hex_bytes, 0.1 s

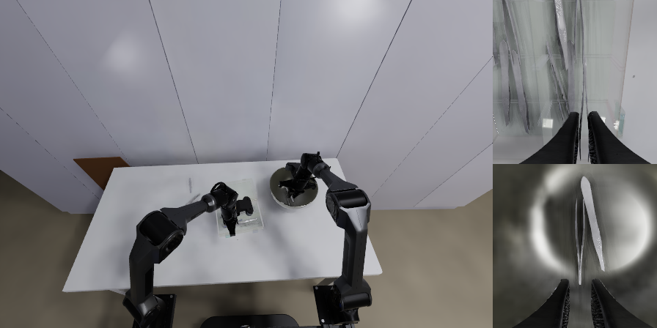R 192 853 503, -19 98 -9, 98 20 5, 16. L -76 852 369, -2 100 -2, 19 -2 -98, 6. Camera 913, -1 78 62, 100 1 0

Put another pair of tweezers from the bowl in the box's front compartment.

800804805800800800D77800800800800800800FFF
